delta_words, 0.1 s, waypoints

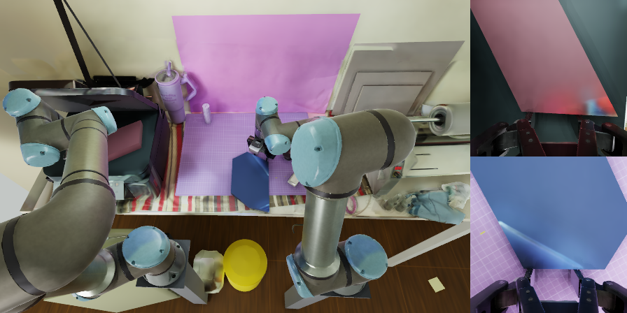R 101 959 641, 0 100 1, -86 0 51, 53. L -545 766 546, 0 98 21, 2 21 -98, 53. Camera 974, -1 83 56, 100 2 0

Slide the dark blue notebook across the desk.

R left 9 down 1 near 15 tipaway 0 open 1 L right 17 away 2 tipnear 1 cw 1 close 1
